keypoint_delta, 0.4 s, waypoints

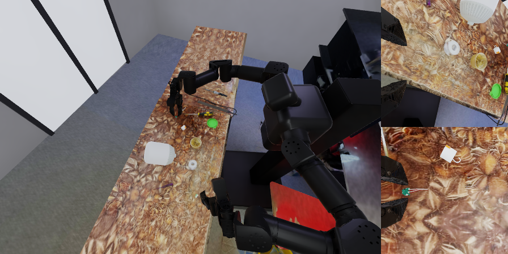R -102 959 707, -5 98 -20, -98 0 21, 25. L 102 851 172, -10 82 56, 98 0 19, 63. Camera 984, 0 85 53, 100 0 0

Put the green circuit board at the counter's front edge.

R499514500505500499496500501 L500500500505500501496500500
